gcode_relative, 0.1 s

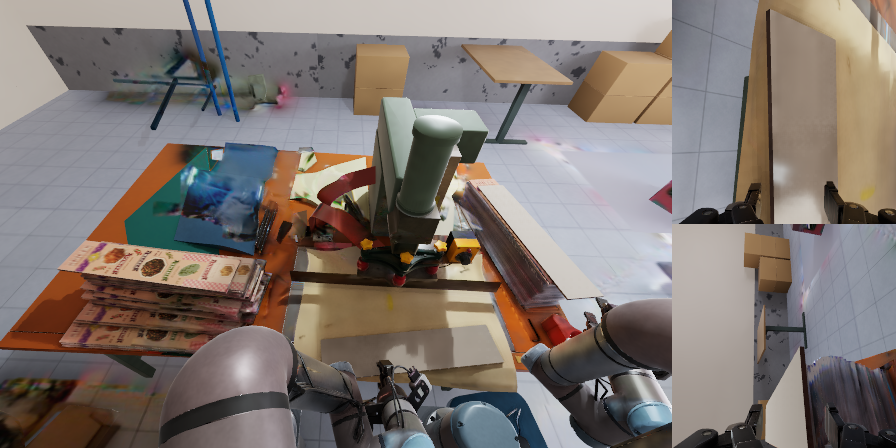R 292 -641 211, 92 -32 -22, -22 4 -97, 53. L 143 -63 51, 66 6 -75, 74 7 67, 54. Camera -87 72 920, 68 1 -73, 4 -100 2

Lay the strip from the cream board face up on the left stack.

T1 G91 G1 X4.8 Y-0.4 Z-3.1 A-0.5 B-1.0 C0.3 S47.5
T2 G91 G1 X0.0 Y0.0 Z0.0 A0.0 B0.0 C0.0 S53.6
